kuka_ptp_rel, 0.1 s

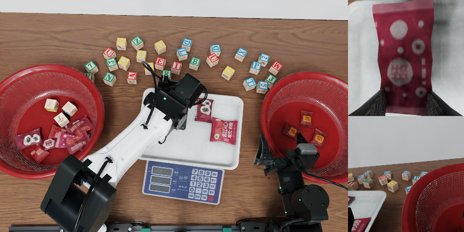R joints 3 0 2 -6 -1 6, 240 -237 186, 100 6 -7, 5 -100 -9, 100. L joints -38 100 75 -50 -16 -29, 326 63 120, 36 7 -93, -8 -99 -10, 36. Camera 27 70 913, 35 -4 -94, -1 -100 4

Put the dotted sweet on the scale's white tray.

L: PTP_REL {A1 -0.01, A2 -0.09, A3 0.03, A4 -0.02, A5 0.05, A6 0.19}
L: GRIP(49.6)
